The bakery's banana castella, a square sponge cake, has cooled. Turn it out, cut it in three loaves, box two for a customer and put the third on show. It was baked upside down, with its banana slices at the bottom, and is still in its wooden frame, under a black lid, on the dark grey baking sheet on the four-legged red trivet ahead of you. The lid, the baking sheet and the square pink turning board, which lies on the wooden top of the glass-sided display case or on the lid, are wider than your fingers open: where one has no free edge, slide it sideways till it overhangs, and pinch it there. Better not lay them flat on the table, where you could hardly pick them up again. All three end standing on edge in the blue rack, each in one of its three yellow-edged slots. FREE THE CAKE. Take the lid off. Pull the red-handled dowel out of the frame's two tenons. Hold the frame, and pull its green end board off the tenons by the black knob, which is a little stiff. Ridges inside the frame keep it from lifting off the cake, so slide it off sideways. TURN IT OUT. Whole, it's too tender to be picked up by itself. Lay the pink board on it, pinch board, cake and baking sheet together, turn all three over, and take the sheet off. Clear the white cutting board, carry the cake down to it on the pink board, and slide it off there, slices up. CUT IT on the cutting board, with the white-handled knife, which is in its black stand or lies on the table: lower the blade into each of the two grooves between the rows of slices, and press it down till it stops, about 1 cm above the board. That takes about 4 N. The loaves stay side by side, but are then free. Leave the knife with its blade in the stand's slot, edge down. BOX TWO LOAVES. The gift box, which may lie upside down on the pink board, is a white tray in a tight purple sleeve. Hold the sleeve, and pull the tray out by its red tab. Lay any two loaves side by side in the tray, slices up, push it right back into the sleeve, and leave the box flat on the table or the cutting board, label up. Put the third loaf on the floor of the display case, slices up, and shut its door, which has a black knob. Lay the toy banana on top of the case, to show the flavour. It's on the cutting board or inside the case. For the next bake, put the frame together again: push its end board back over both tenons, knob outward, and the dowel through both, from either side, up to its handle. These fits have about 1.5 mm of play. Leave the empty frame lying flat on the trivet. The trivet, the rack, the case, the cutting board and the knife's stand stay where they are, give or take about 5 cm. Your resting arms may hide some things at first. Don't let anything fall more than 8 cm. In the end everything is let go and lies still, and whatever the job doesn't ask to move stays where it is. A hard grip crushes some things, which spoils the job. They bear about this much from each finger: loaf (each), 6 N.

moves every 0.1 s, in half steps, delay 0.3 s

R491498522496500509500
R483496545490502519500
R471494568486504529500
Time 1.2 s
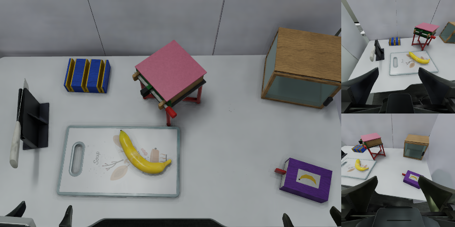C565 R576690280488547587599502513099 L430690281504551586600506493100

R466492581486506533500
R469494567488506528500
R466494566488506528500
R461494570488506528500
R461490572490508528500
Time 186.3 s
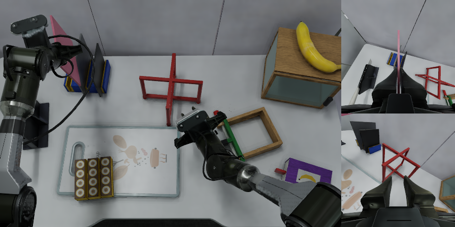C565 R513715352468544584586476546027 L428673372491576565597492523005

R562522502479504498500 L470504515495508507496
R561522500481504498500 L476512516494510504496
R570524499478506500500 L480520522492512503496
R584528501474508500500 L478528526491516505496
R562522498480506500500 L483522519494512504496
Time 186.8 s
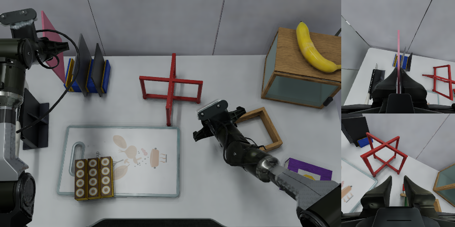C565 R526718355471554579588481544027 L420673375490578562599499517005

R561522495480504500500 L487532521492512503496
R569520497480504500500 L490540528491516501496
R581522498478506501500 L490550535488518502496
R557514498484504502500 L492538525493514501496
R555514497484504502500 L495538522494512499496
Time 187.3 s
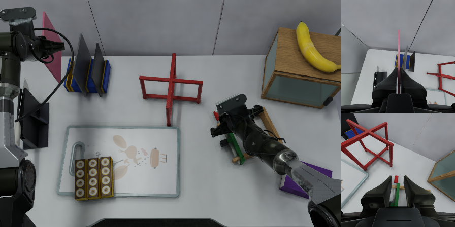C565 R540722356475564573590487542027 L416679380494581559600502508005

R564516497483506504500 L499536523494514499496
R580518497481508505500 L496542529494516499496
R555512497487506505500 L498532519496512498496
R552514496487506505500 L499516508496506498496
R553518494485506505500
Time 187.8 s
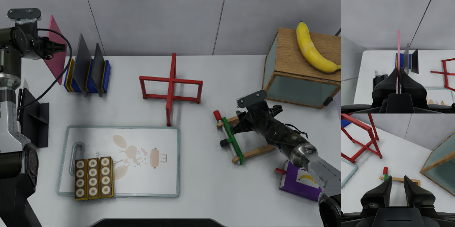C565 R554726357478572566592492539027 L415688386499584555600503498005

R555522493485506505500 L502496501
R549522492485504505500
R529516493488502502500
R523514492490500502500
R521514492490502502500
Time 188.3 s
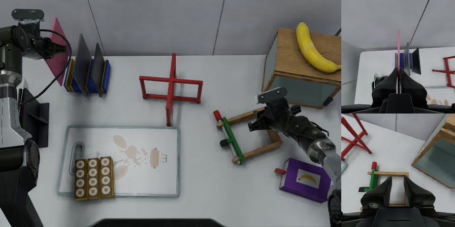C565 R566727357480576562594496535027 L414691387501585553600503494005

R524514490492502503500
R519512491492502503500
R517512492492502503500
R514512493492502503500
R516512494492502503500
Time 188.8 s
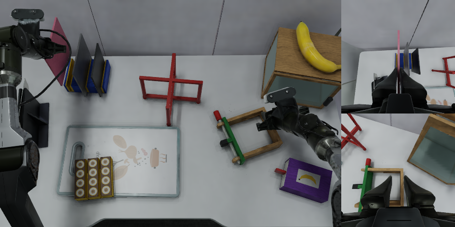C565 R573729356481579558594498533027 L415691387501585553600502494005

R514512493492502503500
R509510493494500504500
R503508493
R499508493
R498506495
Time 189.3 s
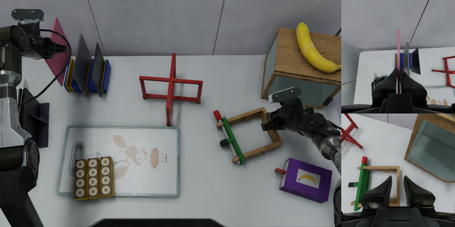C565 R576730356481580557595499532027 L415691387501585553600502494005

R496506494
R496506494
R497506497
R499504497
hold
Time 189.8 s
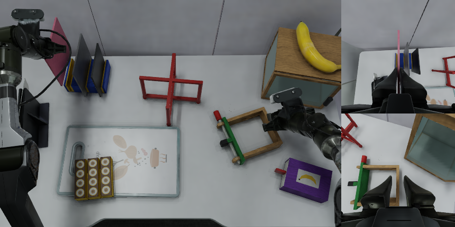C565 R576731356481581556594500533027 L415691387501585553600502494005

hold
hold
R501522498 L499518508
R502542496500502500500 L497534518
R503552493 L494548525
R508550492 L492558529
